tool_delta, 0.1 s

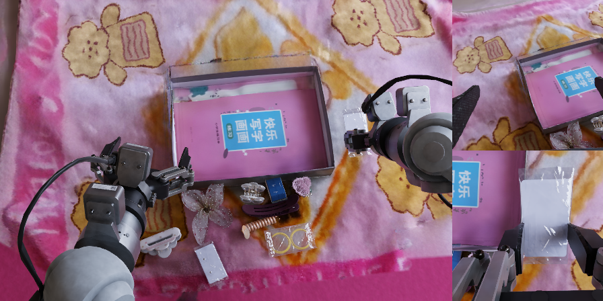R 244 956 417, -12 90 41, 99 5 16, 42. L -112 800 338, 13 56 82, 99 0 -16, 100. Camera 1064, 0 93 38, 100 0 0

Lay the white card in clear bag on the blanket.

R529535523494486505458
